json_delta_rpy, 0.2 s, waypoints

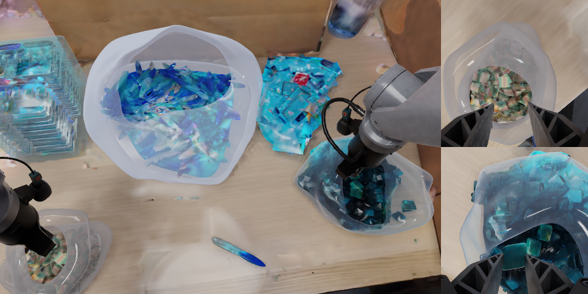R 377 -332 127, 0 -1 -100, 53 -85 1, 16. L 307 279 175, 0 0 -100, -68 -73 0, 30. Camera 97 -15 843, 46 -7 -88, -14 -99 0

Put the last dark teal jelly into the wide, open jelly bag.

{"right": {"position": {"x": -0.8, "y": 1.0, "z": -15.1}, "rotation": {"roll": -0.1, "pitch": 0.2, "yaw": 0.1}, "grip": 0.17}, "left": {"position": {"x": 0.2, "y": -0.1, "z": 0.0}}}
